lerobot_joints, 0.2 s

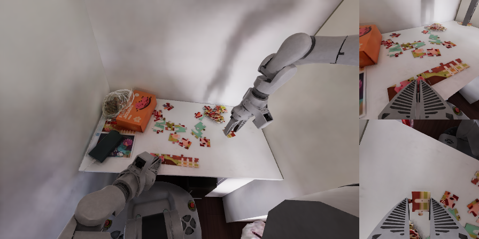R joints 82 -74 -155 -107 -59 61 24, 374 -393 86, 0 0 -100, -23 97 0, 51. L joints 102 -1 22 -141 40 35 -35, 302 -35 18, 59 -50 -64, -65 -76 0, 5. Base. Head -14 52. Camera 53 9 625, 59 -23 -77, -19 -97 15
{"right_j1.pos": 82.2, "right_j2.pos": -73.8, "right_j3.pos": -155.2, "right_j4.pos": -106.9, "right_j5.pos": -58.8, "right_j6.pos": 61.2, "right_j7.pos": 24.3, "right_grip.pos": 42, "left_j1.pos": 102.5, "left_j2.pos": -1.1, "left_j3.pos": 21.8, "left_j4.pos": -141.0, "left_j5.pos": 39.5, "left_j6.pos": 35.0, "left_j7.pos": -34.9, "left_grip.pos": 4, "forward.pos": 0.0, "left.pos": 0.0, "turn_left.pos": 0.0, "pan.pos": -13.9, "tilt.pos": 51.9}

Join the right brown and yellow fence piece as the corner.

{"right_j1.pos": 82.7, "right_j2.pos": -73.9, "right_j3.pos": -155.2, "right_j4.pos": -107.0, "right_j5.pos": -58.4, "right_j6.pos": 61.6, "right_j7.pos": 24.5, "right_grip.pos": 40, "left_j1.pos": 102.5, "left_j2.pos": -1.1, "left_j3.pos": 21.8, "left_j4.pos": -141.0, "left_j5.pos": 39.5, "left_j6.pos": 35.0, "left_j7.pos": -34.9, "left_grip.pos": 5, "forward.pos": -0.1, "left.pos": 0.0, "turn_left.pos": 0.0, "pan.pos": -13.9, "tilt.pos": 51.7}
